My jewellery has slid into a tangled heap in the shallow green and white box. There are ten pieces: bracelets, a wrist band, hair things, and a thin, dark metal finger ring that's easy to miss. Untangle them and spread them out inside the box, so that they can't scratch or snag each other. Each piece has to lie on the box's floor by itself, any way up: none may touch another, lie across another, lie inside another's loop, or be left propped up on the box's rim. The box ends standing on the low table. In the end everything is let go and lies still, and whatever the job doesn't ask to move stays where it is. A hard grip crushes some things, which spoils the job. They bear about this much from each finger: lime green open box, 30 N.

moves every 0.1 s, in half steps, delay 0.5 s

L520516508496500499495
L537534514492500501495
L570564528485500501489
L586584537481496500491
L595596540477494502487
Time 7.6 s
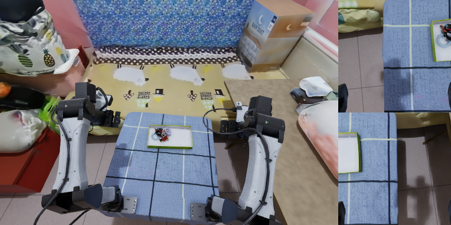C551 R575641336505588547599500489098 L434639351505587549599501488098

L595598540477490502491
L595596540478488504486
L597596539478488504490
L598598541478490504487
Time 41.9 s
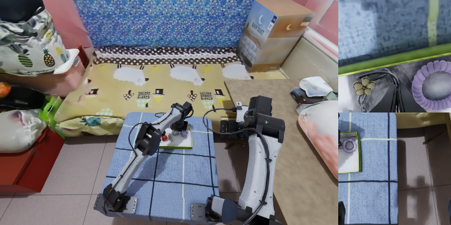C551 R575641336505588547599500489098 L522715384508599509596494474004

L499512496
L499512496
L499510496
L499510498
L499508498
L499508498
L499508498
L499508498
L499504498
L499504498
L499504498
L499504498
L500504500498498501514
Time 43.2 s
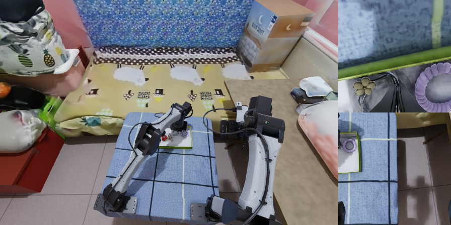C551 R575641336505588547599500489098 L521716384508599509596494474004

L499504498498500501510
hold
hold
hold
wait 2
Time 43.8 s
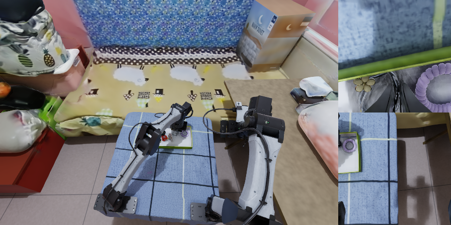C551 R575641336505588547599500489098 L521716384508599508596494474012

L501472502504498499500
L501448502507498495500
L497424503510496492500
L493400505516494490500
L468396501511460494500
L447394500508426497500
L426410501504398499500
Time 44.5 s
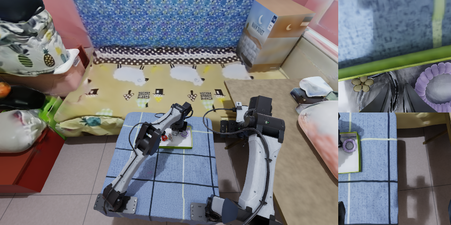C551 R575641336505588547599500489098 L521716383508599507596494474014

L413428502503384501500
L410436498500378500500
L412436498502376499500
L414432497503376497500
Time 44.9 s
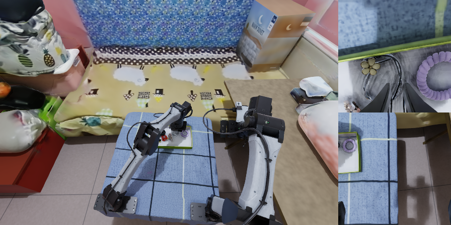C551 R575641336505588547599500489098 L519712381507600507598494482014

L415432495502376495500
L421434494504384492500
L431438491503392490500
L459444493505426492500
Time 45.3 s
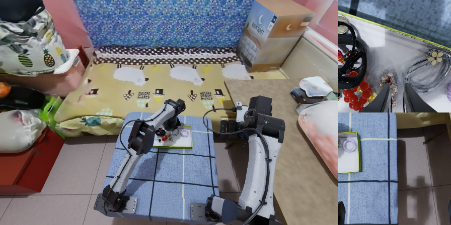C551 R575641336505588547599500489098 L506708379499600503594500535014

L484448497507456491500
L501452497508480493500
L502454495508490493500
L501454497509494495500
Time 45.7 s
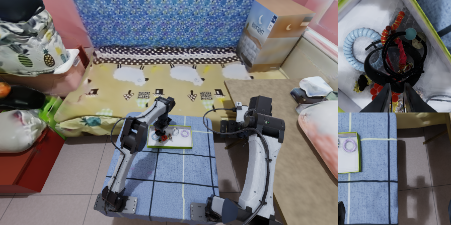C551 R575641336505588547599500489098 L492705377495600498558504581014

L499454498509496495500
L500456500509496495500
L500468500507498495500
L499484498
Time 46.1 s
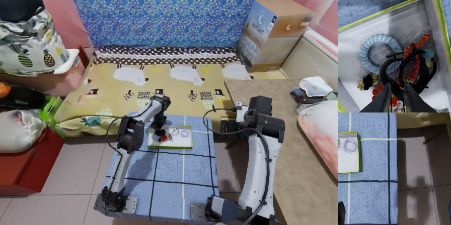C551 R575641336505588547599500489098 L488704376497600496538505593014

hold
L497506499
L499504503
hold
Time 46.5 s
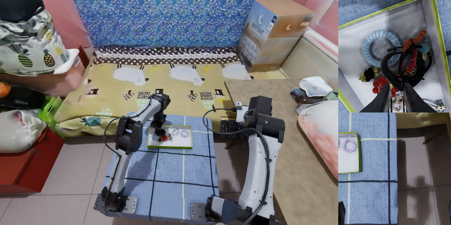C551 R575641336505588547599500489098 L489700376499600500536501593014

hold
hold
hold
hold
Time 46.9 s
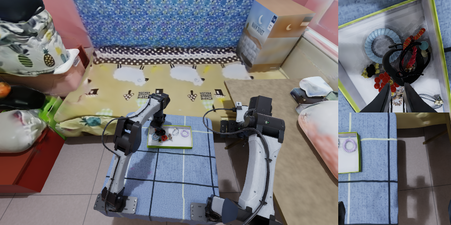C551 R575641336505588547599500489098 L489698376500600500535500594014

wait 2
L508508504498538501500
L513514508496574499500
L521518511494604500500
L526530512492620501500
L527538509491628503500
L526536508491632503500
L531532508492634503500
L532532507493636505500
L532532507494636506500
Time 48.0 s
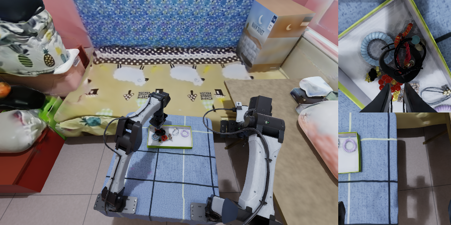C551 R575642336505588547599500489098 L489698378500600499562501579014

L529534509497636510500
L519530506499600509500
L511522502498564507500
L507516502498534507500
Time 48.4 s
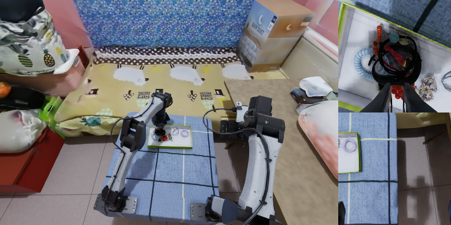C551 R575642336505588547599500489098 L491701381499600495596503529014

L508516504499518504500
L507518502499512504500
L506520500498508505500
L508518497499506504500
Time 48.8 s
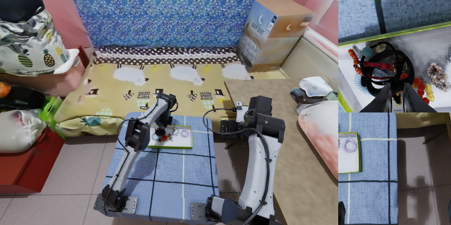C551 R575642336505588547599500489098 L495704382495600494596503474014

L508510497
L503502497
hold
hold
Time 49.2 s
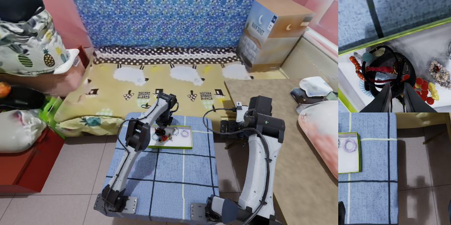C551 R575642336505588547599500489098 L495704383494600495594504465014

hold
hold
hold
hold
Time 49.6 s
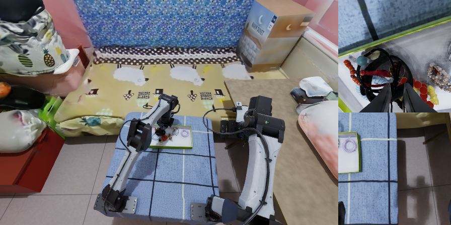C551 R575642336505588547599500489098 L496706383492600495593505462014

hold
hold
L501496502
L501496502
L501496502
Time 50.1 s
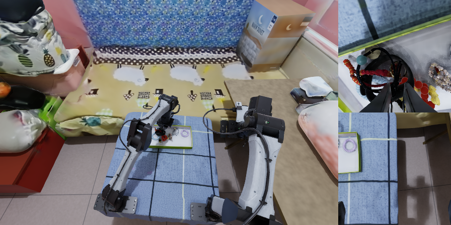C551 R575642336505588547599500489098 L496706382492599494592506462014

L501496502
L501496502
hold
L502496499
L503496501
L496506499496500501500
L489516498493500505500
L489526500493500505500
L492534501491500505500
L491540499491500505500
L492540501491500505500
L492530501494500502500
L492524503
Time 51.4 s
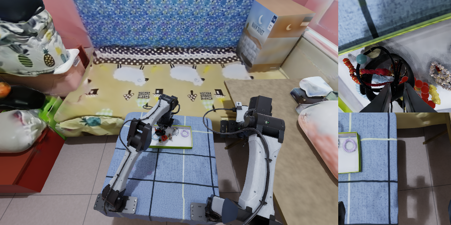C551 R575642336505588547599500489098 L496706382491599494592506462014

L492518501
L491518499
L491518499
L491518499
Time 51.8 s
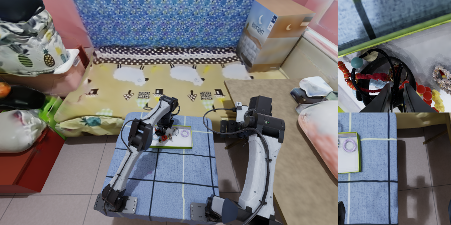C551 R575642336505588547599500489098 L495709382490599491592506462014

L491518499
L493516498
L497512497
L499506498
L499506498
L499506498
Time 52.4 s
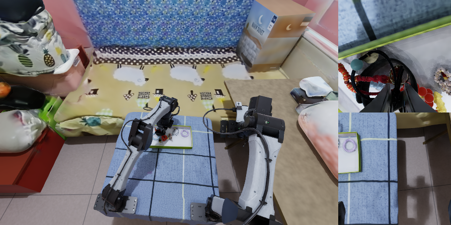C551 R575642336505588547599500489098 L495710382489599490592506462014

L499504498
L499504498
L499504498
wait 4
L499496503501500502495
L501496502501500502495
L502494506504500499495
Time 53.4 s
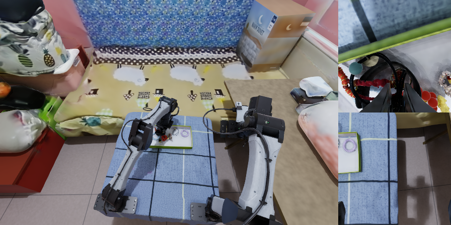C551 R575642336505588547599500489098 L494712382489599489592506462014

L503492508504500499495
L501492504502500499495
L501492504502500499495
L502492506504500499495
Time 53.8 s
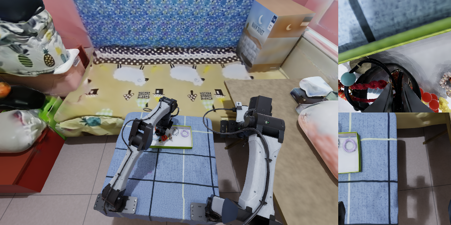C551 R575642336505588547599500489098 L494713381489599488592506462010

L501474504506500498506
L501454502508500497500
L506434500512500493500
L511416496516500492500
